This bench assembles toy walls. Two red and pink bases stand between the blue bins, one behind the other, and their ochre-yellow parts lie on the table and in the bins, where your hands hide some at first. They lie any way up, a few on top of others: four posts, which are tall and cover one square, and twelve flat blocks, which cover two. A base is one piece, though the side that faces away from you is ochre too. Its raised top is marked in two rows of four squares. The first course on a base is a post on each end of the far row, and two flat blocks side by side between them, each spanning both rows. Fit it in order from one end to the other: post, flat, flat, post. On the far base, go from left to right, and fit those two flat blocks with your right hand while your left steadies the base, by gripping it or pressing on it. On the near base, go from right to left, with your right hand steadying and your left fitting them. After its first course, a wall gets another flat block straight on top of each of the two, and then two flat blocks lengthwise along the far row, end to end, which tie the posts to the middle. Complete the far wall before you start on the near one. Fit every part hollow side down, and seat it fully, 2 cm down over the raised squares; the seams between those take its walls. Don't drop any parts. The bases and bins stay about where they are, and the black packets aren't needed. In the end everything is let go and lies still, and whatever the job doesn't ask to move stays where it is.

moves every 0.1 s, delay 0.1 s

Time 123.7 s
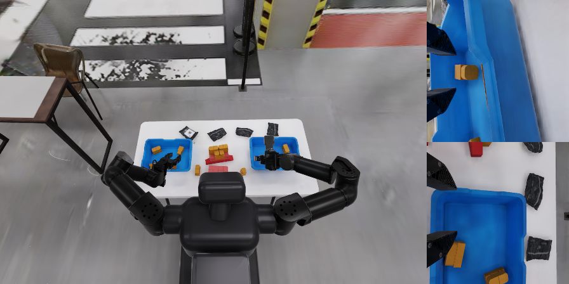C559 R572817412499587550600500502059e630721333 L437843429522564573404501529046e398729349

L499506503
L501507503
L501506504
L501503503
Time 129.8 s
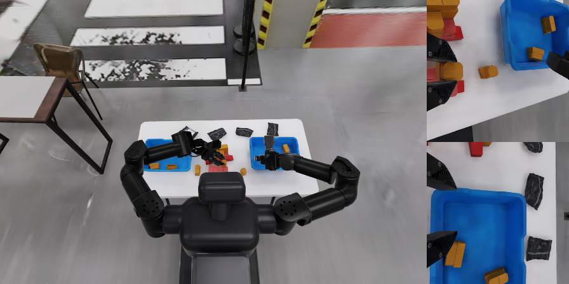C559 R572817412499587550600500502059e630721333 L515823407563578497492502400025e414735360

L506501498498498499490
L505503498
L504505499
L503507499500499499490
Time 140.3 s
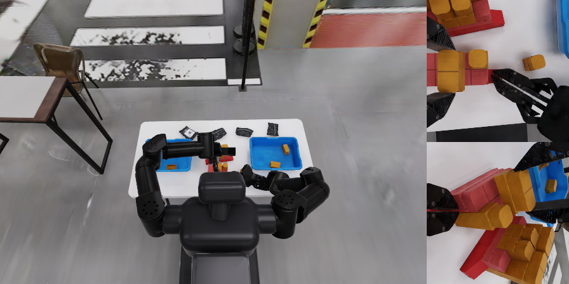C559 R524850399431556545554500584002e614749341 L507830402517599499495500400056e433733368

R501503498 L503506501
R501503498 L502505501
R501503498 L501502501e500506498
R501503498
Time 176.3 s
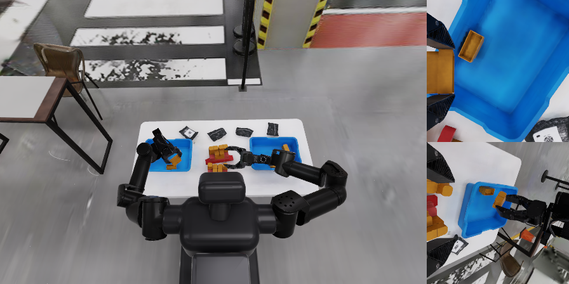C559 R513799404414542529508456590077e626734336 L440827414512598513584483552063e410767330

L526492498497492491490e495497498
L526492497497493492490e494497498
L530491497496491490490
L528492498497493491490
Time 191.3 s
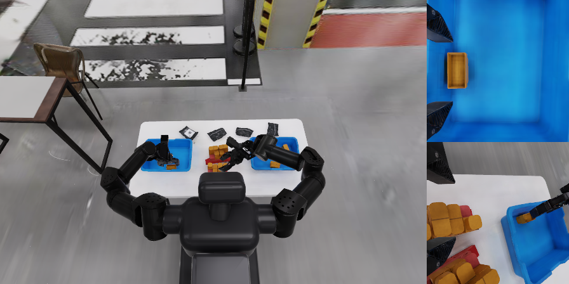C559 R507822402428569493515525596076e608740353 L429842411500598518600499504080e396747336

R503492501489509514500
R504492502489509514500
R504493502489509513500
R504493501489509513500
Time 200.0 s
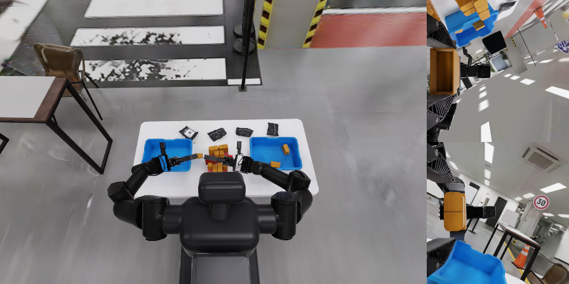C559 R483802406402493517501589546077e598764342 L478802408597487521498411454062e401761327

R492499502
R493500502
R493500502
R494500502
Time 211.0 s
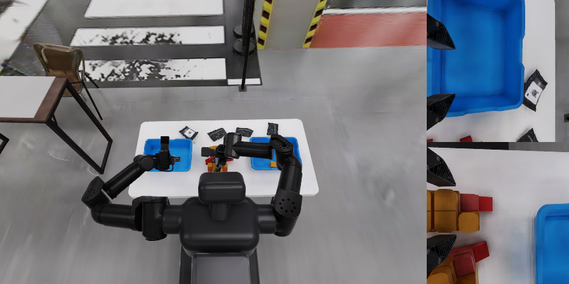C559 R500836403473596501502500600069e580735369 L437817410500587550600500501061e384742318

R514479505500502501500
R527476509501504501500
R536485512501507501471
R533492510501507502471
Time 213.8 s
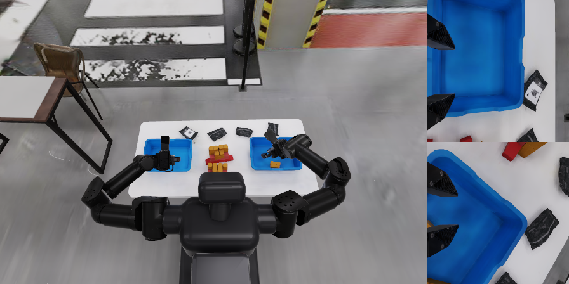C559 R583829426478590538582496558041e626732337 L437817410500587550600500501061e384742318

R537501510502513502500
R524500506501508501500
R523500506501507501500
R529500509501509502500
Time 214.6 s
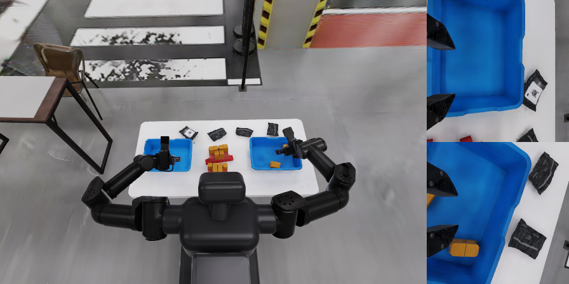C559 R605830432485588545594498535041e627732333 L437817410500587550600500501061e384742318

R537502511502509501500e498507499
R522502507501506501500e498507499
R515507506500505501500
R515511507500504501500
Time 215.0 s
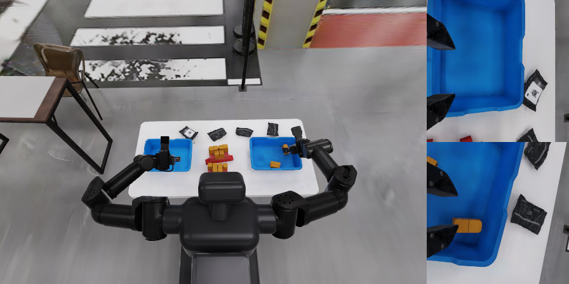C559 R616832436488587547597499526041e627734334 L437817410500587550600500501061e384742318

R518512506501504501500
R515510505501504501500
R512509503500503500500
R506505503
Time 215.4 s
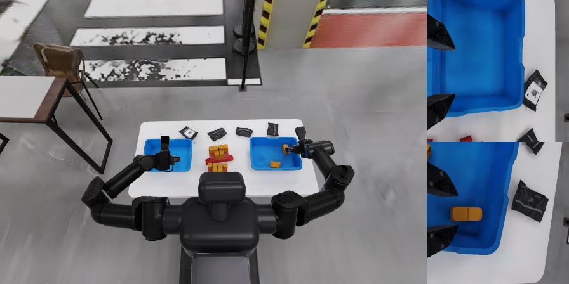C559 R622835438490587549598500521041e625737336 L437817410500587550600500501061e384742318

R502505502
R499507502
R499508501
R499509500
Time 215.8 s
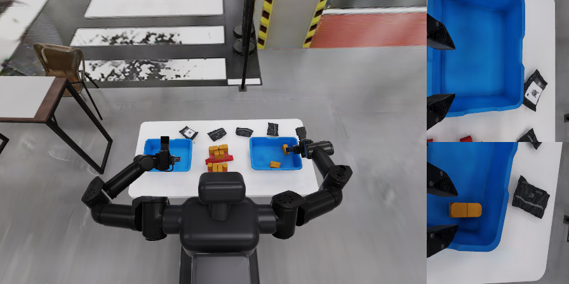C559 R623837439490587549598499520041e624738337 L437817410500587550600500501061e384742318

R499509501
R499508501
R499505500
R500502499
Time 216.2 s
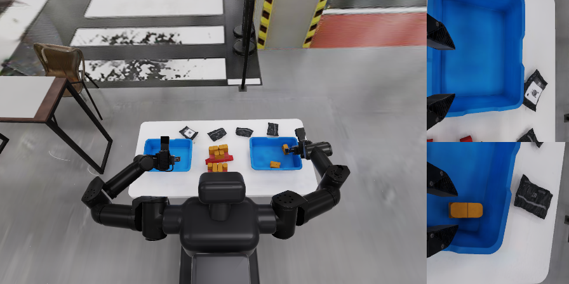C559 R623840439490587549598500520041e622739338 L437817410500587550600500501061e384742318

hold
hold
R498508504
R497515508
R496522511
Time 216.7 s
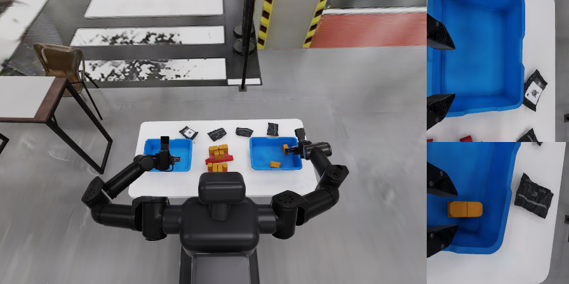C559 R623842440490587549598500520041e620741339 L437817410500587550600500501061e384742318

R498524513
R499519511
R500512508
R502505504500501500460
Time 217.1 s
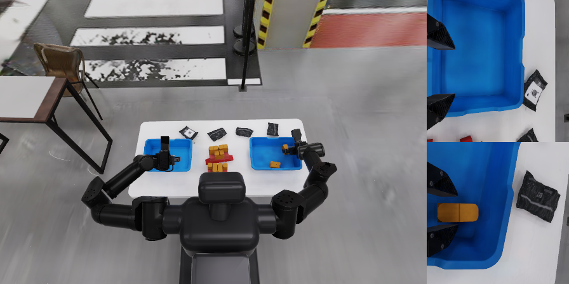C559 R621851444490587549598500521041e612746346 L437817410500587550600500501061e384742318

R501501502500500500460
R500499501501500500469
R499499501501500500476
R499500500500500501476
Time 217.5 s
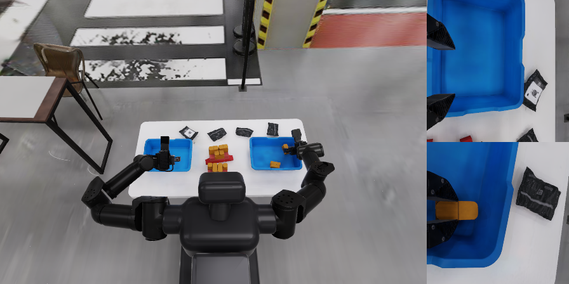C559 R622851445490587549598499521025e610747347 L437817410500587550600500501061e384742318

R501499501500500501476
R500491501
R499484501
R492470499500498500490
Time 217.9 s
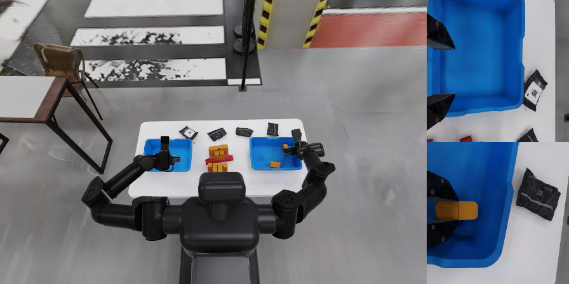C559 R622850445490587549598500521025e612746346 L437817410500587550600500501061e384742318

R483460496500495500490
R471466495501492501490
R466479492501491501490
R463487488500490501490
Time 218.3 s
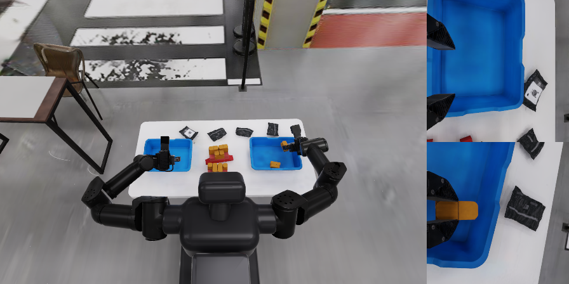C559 R613837442486586548596499529025e621739340 L437817410500587550600500501061e384742318

R477492491500493500490
R477495490500492500490
R471495488499489500490
R464494486499488500490
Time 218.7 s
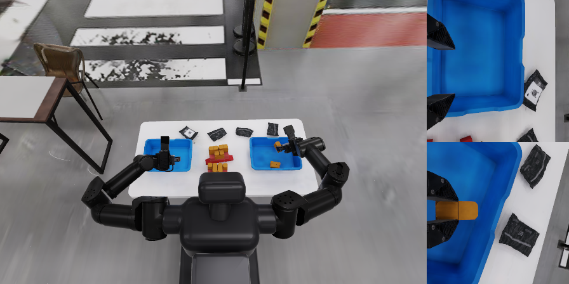C559 R602834438480587546591500541025e623737337 L437817410500587550600500501061e384742318

R476495491500492500490e502502495
R477496491500491500490e502503495
R471495489500488501490
R464493488500486501490
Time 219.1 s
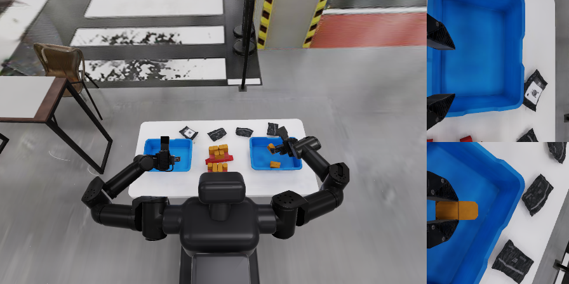C559 R592832435475587543586499552025e624737336 L437817410500587550600500501061e384742318

R467493487500486500490
R465493487499486500490
R469494488499487500490
R469494489500486500490
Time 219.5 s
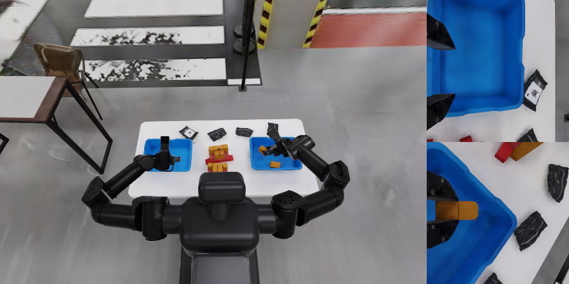C559 R579829430467587537574500567025e625736337 L437817410500587550600500501061e384742318

R466494488500485500490
R467494489500487501490
R467494489500487501490
R467494488500485500490
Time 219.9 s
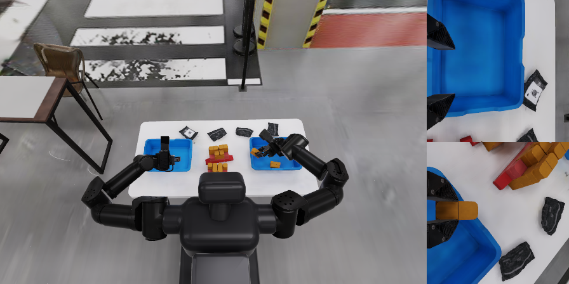C559 R566827425460587530560500580025e624735338 L437817410500587550600500501061e384742318

R467494489500486500490
R467493489500487500490
R466493488500486500490e493506507
R466493487499486501490e492507508
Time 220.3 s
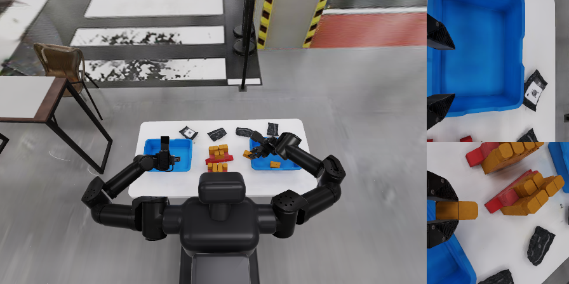C559 R552824420455587521540499592025e621736342 L437817410500587550600500501061e384742318

R466494487499488501490
R466494488500488500490
R464493487500487500490
R477495491500491500490
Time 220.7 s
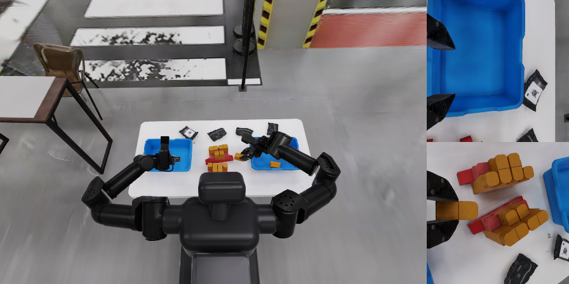C559 R538821415451587512524500597025e617737345 L437817410500587550600500501061e384742318

R477496491500492500490
R471495489500491500490
R465494487499490500490
R476496491499493500490
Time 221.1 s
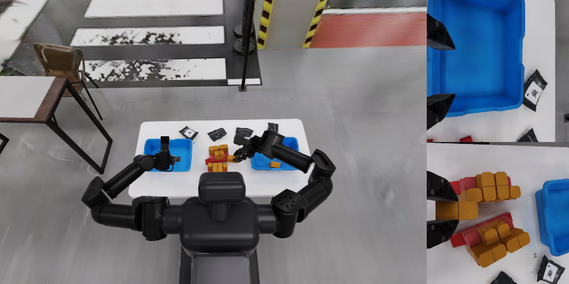C559 R527819411450587506512500599025e614737349 L437817410500587550600500501061e384742318

R481498493500495500490
R484499494500496500490
R483499493500496500490
R488499495500497500490
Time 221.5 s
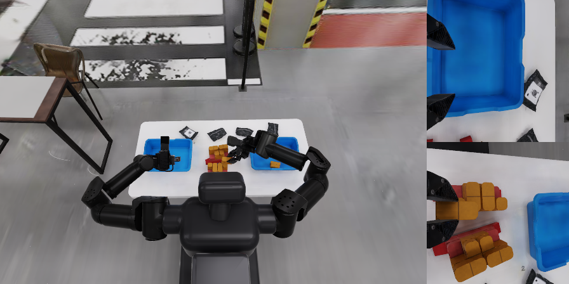C559 R520818409450586503506500600025e610738352 L437817410500587550600500501061e384742318

R490500495500497500490
R492500497
R494500497
R496503498
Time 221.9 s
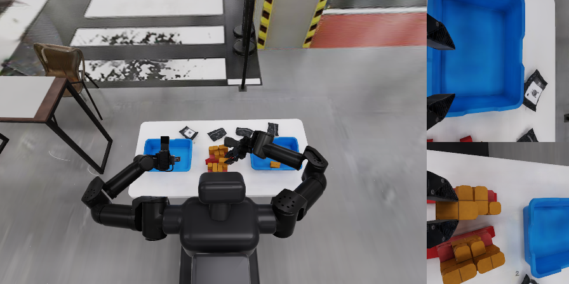C559 R517818407450586502504499600025e608739354 L437817410500587550600500501061e384742318

R497505498499499499490
R496507497
R498507498e497508499
R500505499e499507498
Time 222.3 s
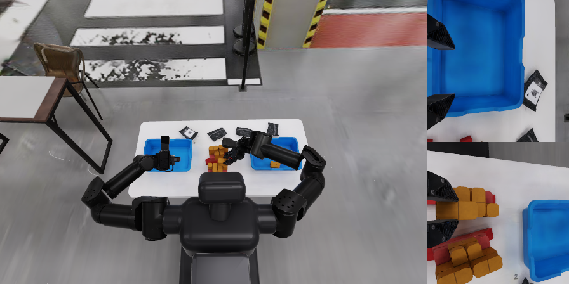C559 R516820407450587502502500600025e607739354 L437817410500587550600500501061e384742318

R499502499
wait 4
R501503499
R502506498
R502507498
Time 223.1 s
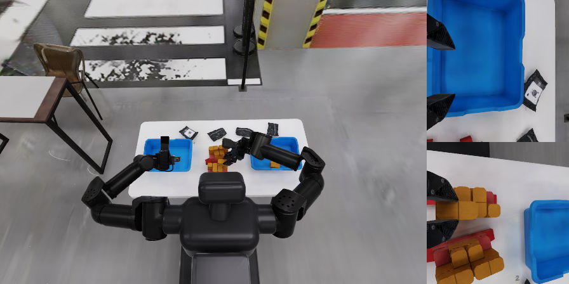C559 R515821407450587501503500600025e607741354 L437817410500587550600500501061e384742318

R502507499
R502507499
R501507499
R501506499
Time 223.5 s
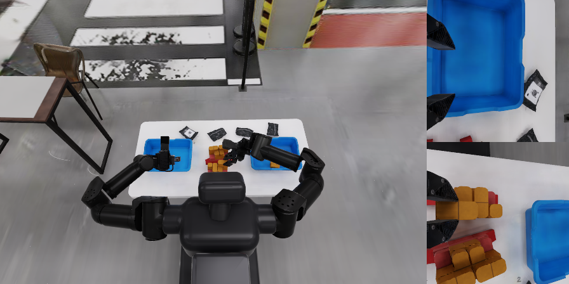C559 R516823406450587501503500600025e607742353 L437817410500587550600500501061e384742318

R500506499
R500505499
R499505499
R499506499
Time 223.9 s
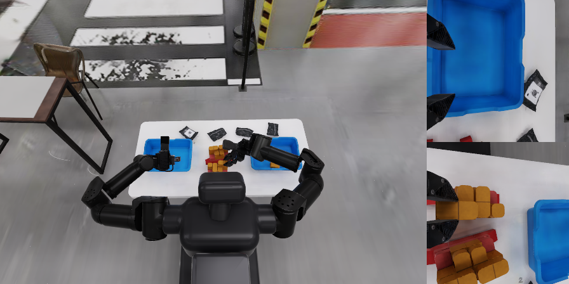C559 R516825407450587501503500600025e606743353 L437817410500587550600500501061e384742318

R499508499
R500509499
R501508499
R501508499
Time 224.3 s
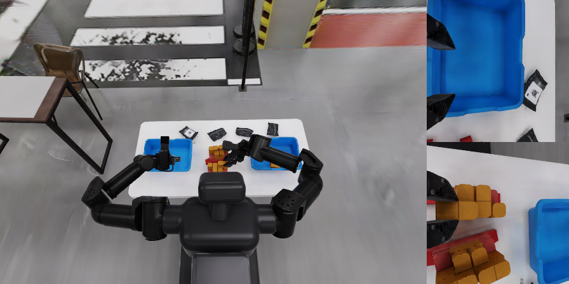C559 R516827407450587501503500600025e606743353 L437817410500587550600500501061e384742318

R501508499
R501507498
R501504498
R501503499
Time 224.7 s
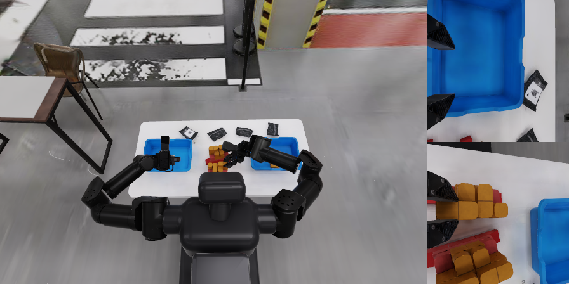C559 R516829407450587501503500600025e606744353 L437817410500587550600500501061e384742318

R501502499
R501502499
R501502499
R501502499
R501502499
R501502499
R501501499500500500514 L506497499501503501486
R501500500500500500514 L513493498502506502486
R501500500500500500512 L523489497504511503489
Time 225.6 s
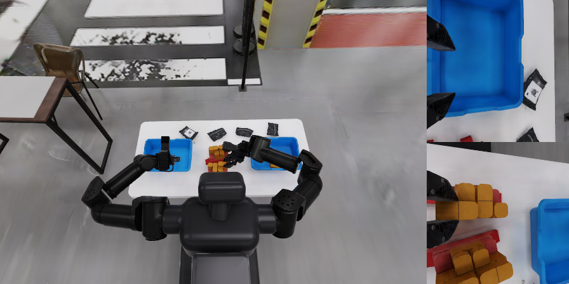C559 R516829406450587501502500600033e606744353 L439816410500586551600501497052e384742318

R500498501500500500505 L528486496506516504495
R500498501 L529486495506518504500
L527486495506518505500
R500492501 L525487495506518505500
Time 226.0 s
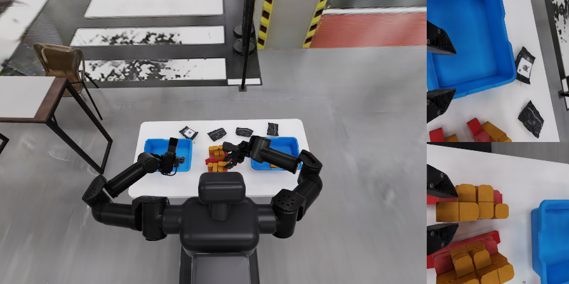C559 R516829406450587501502500600037e606744353 L448810409507582557596510475047e384741320

R501485501 L525488495505519505500
R515486503502497499500 L522490496505518505500
R529490505503494498500 L521489497506517504500
R525496504502496498500 L514493496503512503500
